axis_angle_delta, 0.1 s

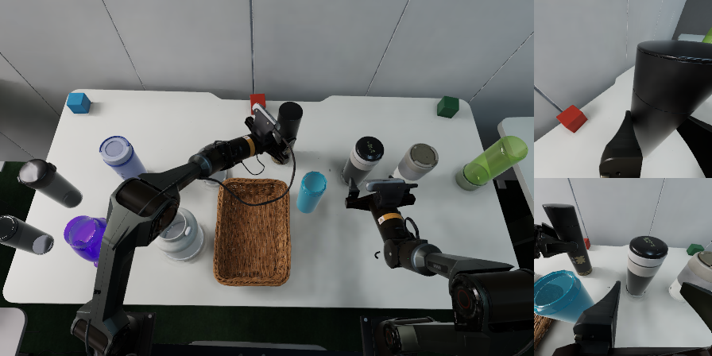R 356 -282 159, 90 6 -42, 7 -100 0, 95. L 510 -59 141, 57 -71 -41, -78 -62 0, 63. Camera 5 1 923, 42 -2 -91, 1 -100 2

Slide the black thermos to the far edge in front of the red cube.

right position: 0.0 0.0 0.0; gripper: 9.5
left position: 3.6 2.7 3.1; rotation: -0.20 -0.26 0.95 10.1; gripper: 2.2
